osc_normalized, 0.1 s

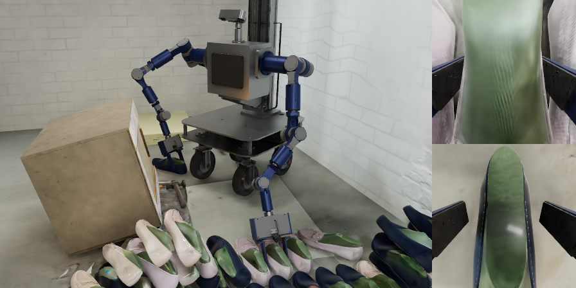R 144 -338 50, -6 39 -92, 99 14 0, 86. L 490 601 23, 26 43 -86, 86 -52 0, 79. Camera 1574 1257 960, -70 -63 -34, -67 74 0

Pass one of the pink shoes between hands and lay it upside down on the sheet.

[0.001, -0.010, 0.029, 0.000, 0.000, 0.000, -1.00, 0.000, 0.000, 0.000, 0.000, 0.000, 0.000, 0.12]
